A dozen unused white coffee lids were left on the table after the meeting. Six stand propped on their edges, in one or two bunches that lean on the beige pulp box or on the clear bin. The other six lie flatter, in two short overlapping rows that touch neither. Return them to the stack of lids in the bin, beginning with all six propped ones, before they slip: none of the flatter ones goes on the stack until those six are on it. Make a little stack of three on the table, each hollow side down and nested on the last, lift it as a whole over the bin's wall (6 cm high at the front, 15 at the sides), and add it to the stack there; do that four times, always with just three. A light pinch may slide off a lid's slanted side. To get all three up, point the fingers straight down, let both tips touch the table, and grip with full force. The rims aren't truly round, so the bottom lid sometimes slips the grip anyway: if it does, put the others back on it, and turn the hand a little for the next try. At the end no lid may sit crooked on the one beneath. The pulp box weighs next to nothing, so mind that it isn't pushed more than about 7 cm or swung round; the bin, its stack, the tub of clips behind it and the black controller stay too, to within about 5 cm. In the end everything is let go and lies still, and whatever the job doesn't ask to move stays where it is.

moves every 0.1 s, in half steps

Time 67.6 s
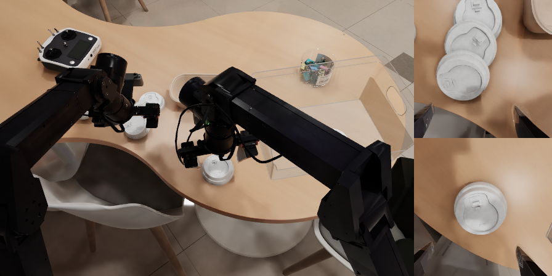C556 R497660339495600505598504520087 L443663372510593534599493491087

R500510516 L489504517
R501510514 L489502514501500498500
R500508513500498497500 L488502511
R500508513 L488502511501500498500
R500510513 L488504511
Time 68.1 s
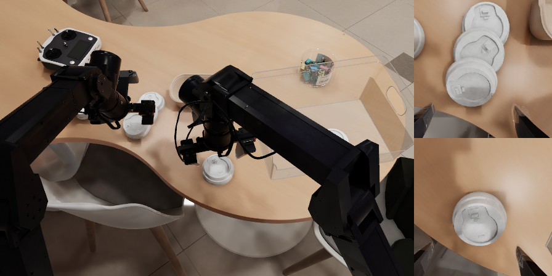C556 R496662342495600505598503521087 L440663374510593535599493491087

R501508511500498500500 L491504511
R503504505 L496504507
L500502503
hold
L503502503
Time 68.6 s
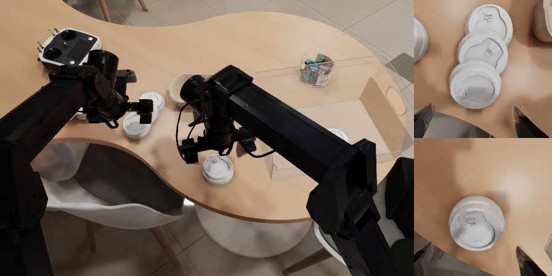C556 R497663344496600504598503521087 L439663375510593535599493491087

L502502504
L502502504
hold
hold
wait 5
R497518500497500497500 L499518507500500497500
